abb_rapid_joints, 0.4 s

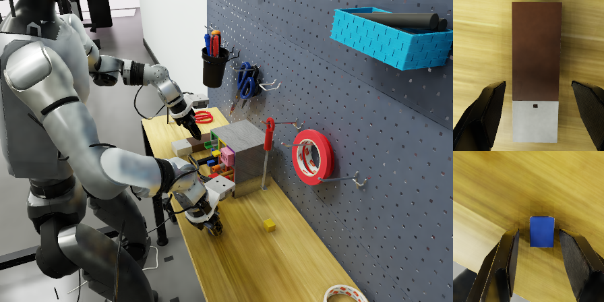R joints -40 -39 52 19 49 41 2, 270 -137 15, 32 25 -91, 58 -81 -2, 35. L joints -27 44 -16 15 -79 50 38, 290 232 56, 40 10 -91, 26 -97 0, 61. Camera 162 -711 605, 20 81 -55, 97 -24 0
T_ROB_R: MoveAbsJ [-40.2,-39.2,52.2,19.2,48.7,40.5,1.8], vmax, fine, tool0;
T_ROB_R: g_MoveTo 34.8;
T_ROB_L: MoveAbsJ [-27.4,44.1,-16.4,14.5,-78.7,50.2,38.3], vmax, fine, tool0;
T_ROB_L: g_MoveTo 60.6;

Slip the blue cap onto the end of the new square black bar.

T_ROB_R: MoveAbsJ [-40.4,-38.8,52.7,20.2,47.8,39.6,2.2], vmax, fine, tool0;
T_ROB_R: g_MoveTo 28.6;
T_ROB_L: g_MoveTo 60.2;
